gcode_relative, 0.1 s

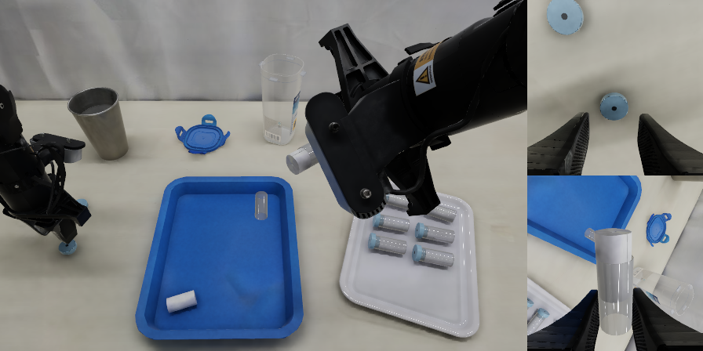R 287 -84 268, 49 37 -79, 64 46 62, 22. L 325 295 56, -2 0 -100, -34 -94 1, 36. Camera 19 -16 506, 68 0 -73, 1 -100 1

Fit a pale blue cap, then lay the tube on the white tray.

T1 G91 G1 X0.0 Y0.0 Z0.0 A0.0 B0.0 C0.0 S0.0
T2 G91 G1 X0.2 Y0.2 Z-5.0 A0.0 B0.0 C0.0 S36.5
